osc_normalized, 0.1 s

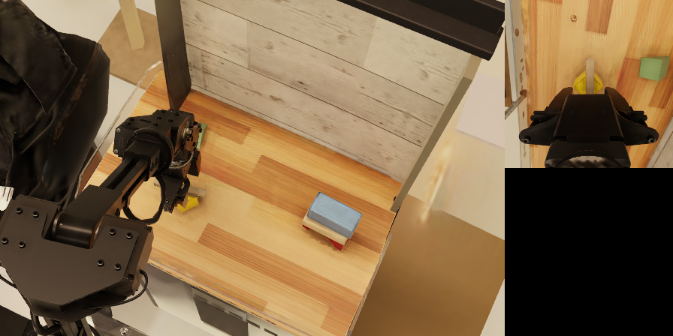R 265 54 57, -1 0 -100, 99 14 -1, 35. Camera 9 -160 886, 35 16 -92, 42 -91 0

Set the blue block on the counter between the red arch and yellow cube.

[0.019, -0.078, 0.040, -0.004, 0.001, -0.019, -1.00]
